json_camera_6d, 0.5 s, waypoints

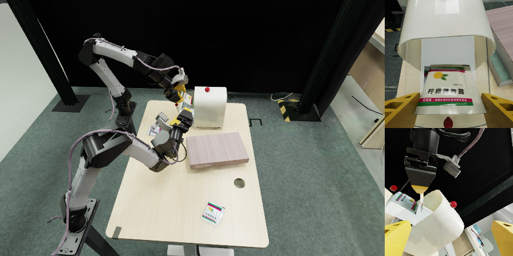R -49 -57 920, 20 -85 49, 46 -36 -81, 93. L -50 -165 1071, 71 53 46, -11 73 -67, 68. Camera 836, 0 -70 -72
{"right": {"position": [-0.049, -0.057, 0.920], "rotation": [-0.865, -0.384, -0.322, 0.461, -0.359, -0.811], "gripper": 0.093}, "left": {"position": [-0.050, -0.165, 1.071], "rotation": [0.693, -0.432, -0.578, -0.105, 0.731, -0.674], "gripper": 0.068}}

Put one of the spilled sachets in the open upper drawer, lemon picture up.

{"right": {"position": [-0.049, -0.057, 0.920], "rotation": [-0.865, -0.384, -0.322, 0.462, -0.359, -0.811], "gripper": 0.094}, "left": {"position": [-0.041, -0.156, 1.085], "rotation": [0.722, -0.419, -0.551, -0.097, 0.727, -0.680], "gripper": 0.064}}
